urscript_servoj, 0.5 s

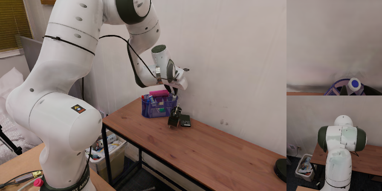R joints 9 29 -8 -118 -25 181 73, 699 52 136, 55 1 -84, -1 -100 -2, 33. Camera -136 -374 616, 69 54 -48, 62 -79 0
servoj([0.1586, 0.5096, -0.1444, -2.0673, -0.4279, 3.1589, 1.2738])
rq_move(159)

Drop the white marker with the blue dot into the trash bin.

servoj([0.1624, 0.5526, -0.1486, -2.0305, -0.4244, 3.1693, 1.2789])
rq_move(158)
